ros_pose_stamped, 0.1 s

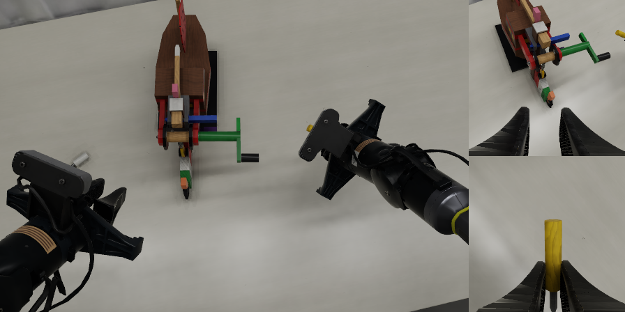R 360 -181 107, 55 16 -82, 72 -59 37, 11. L 264 150 288, 58 -41 -70, -52 -85 6, 23. Camera 76 18 904, 33 -4 -94, -13 -99 0
right_pose: {position: {x: 0.3603, y: -0.1807, z: 0.1069}, orientation: {x: 0.842, y: 0.446, z: 0.295, w: 0.062}}
right_gripper: {position: 0.0108}
left_pose: {position: {x: 0.2637, y: 0.1496, z: 0.2878}, orientation: {x: 0.891, y: -0.237, z: 0.363, w: 0.132}}
left_gripper: {position: 0.0233}

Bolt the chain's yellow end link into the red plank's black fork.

right_pose: {position: {x: 0.3728, y: -0.1310, z: 0.1560}, orientation: {x: 0.737, y: 0.534, z: 0.404, w: 0.091}}
right_gripper: {position: 0.0000}
left_pose: {position: {x: 0.2723, y: 0.1425, z: 0.2935}, orientation: {x: 0.886, y: -0.232, z: 0.380, w: 0.131}}
left_gripper: {position: 0.0230}
